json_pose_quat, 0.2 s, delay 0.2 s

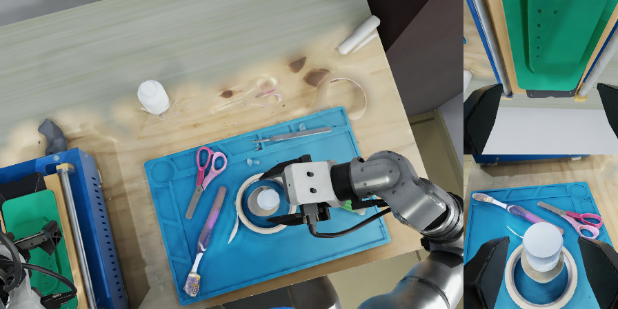R 207 -62 116, 11 83 -55, 99 -13 -1, 55. L 247 270 160, 41 2 -91, -5 100 0, 79. Camera 165 8 760, 18 -5 -98, -29 -96 0
{"right": {"position": [0.207, -0.062, 0.116], "rotation": [0.313, -0.664, -0.578, -0.355], "gripper": 0.055}, "left": {"position": [0.247, 0.270, 0.160], "rotation": [0.209, -0.027, 0.978, 0.003], "gripper": 0.079}}

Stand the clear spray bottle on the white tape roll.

{"right": {"position": [0.203, -0.089, 0.132], "rotation": [0.314, -0.669, -0.575, -0.352], "gripper": 0.056}, "left": {"rotation": [0.209, -0.027, 0.977, 0.003], "gripper": 0.080}}
